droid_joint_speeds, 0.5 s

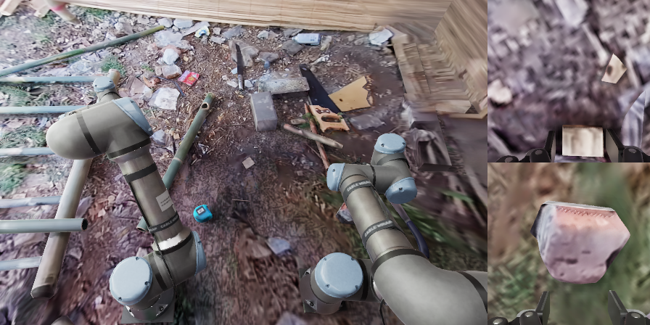R joints -96 -71 -137 -69 82 -63, 255 -481 128, -14 -13 -98, 84 -54 -5, 58. L joints -63 -134 -81 -56 94 56, 687 508 13, -4 5 -100, -49 -87 -2, 51. Camera -196 -3 1070, 57 -3 -82, -3 -100 1

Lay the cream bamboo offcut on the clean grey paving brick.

[0.00, 0.00, 0.00, 0.00, 0.00, 0.00, 0.34, 0.00, -0.01, 0.00, 0.01, 0.00, 0.00, 0.40]
